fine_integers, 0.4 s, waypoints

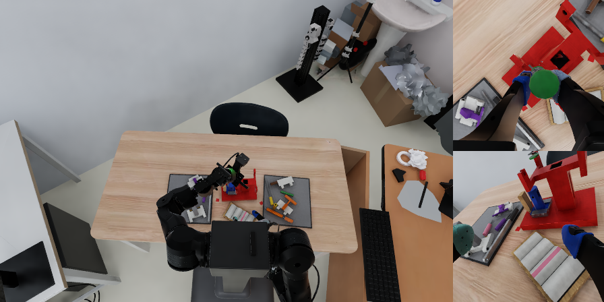R 184 -38 112, 88 45 -11, 37 -82 -44, 94. L 346 -2 171, 37 -32 -87, -65 -76 0, 17. Camera -111 17 1246, 47 2 -88, 2 -100 -2
18426,-3796,11235,-19770,-151,-15815,9364,34555,-165,17062,27034,-10087,7037,1725

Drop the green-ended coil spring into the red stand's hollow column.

18428,-3788,11231,-19789,-148,-15810,9479,33792,-3192,17299,26999,-10098,6940,0
